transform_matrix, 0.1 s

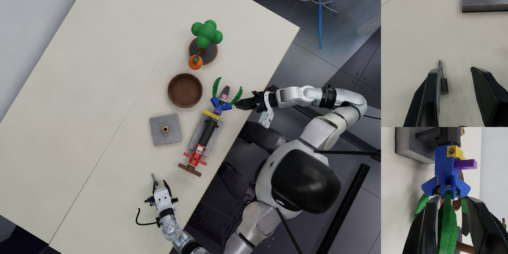R 213 -118 102, 67 59 -44, 50 8 86, 26. L 289 266 51, 64 -49 -59, -65 -75 -9, 26. Camera 293 65 1083, 2 -3 -100, -83 -56 0
right matrix: -0.547 0.496 0.675 0.213 0.802 0.080 0.591 -0.118 0.239 0.865 -0.442 0.102; gripper: 0.026
left matrix: 0.404 -0.650 0.644 0.289 -0.440 -0.755 -0.486 0.266 0.802 -0.087 -0.591 0.051; gripper: 0.026

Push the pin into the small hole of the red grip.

right matrix: -0.546 0.496 0.675 0.213 0.803 0.081 0.591 -0.118 0.239 0.864 -0.443 0.102
left matrix: 0.476 -0.590 0.652 0.283 -0.388 -0.806 -0.447 0.285 0.789 -0.040 -0.613 0.040; gripper: 0.027
